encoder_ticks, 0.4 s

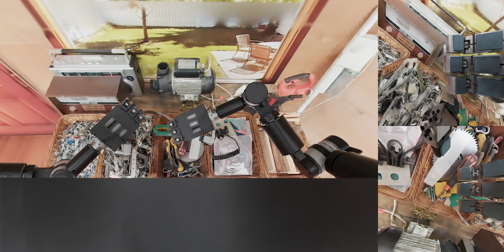R joints 124 -78 -112 -71 -102 -79 88, 360 -31 139, 37 -25 -90, -34 -93 12, 44, tips -112 -62 133, -110 -113 134, -86 -132 134, -63 -152 127. L joints -84 -34 -27 106 -71 54 -97, 384 223 214, 47 29 -83, 88 -11 46, 0, tips -114 76 122, -83 77 102, -58 93 106, -37 112 99. Torso joints 109. Base. Head 0 63. Camera 42 0 864, 45 -1 -89, 0 -100 1
3462,1166,772,1235,893,1144,3049,44,-112,-62,133,-110,-113,134,-86,-132,134,-63,-152,127,1095,1665,1742,3252,1244,2660,940,0,-114,76,122,-83,77,102,-58,93,106,-37,112,99,109,0,0,2048,2048,2765

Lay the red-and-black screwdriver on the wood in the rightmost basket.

3469,1153,765,1252,887,1153,3046,43,-112,-61,134,-109,-112,134,-86,-133,134,-63,-152,127,1091,1695,1747,3260,1250,2664,912,0,-114,75,122,-83,77,102,-58,93,106,-37,112,99,109,0,0,2048,2048,2763
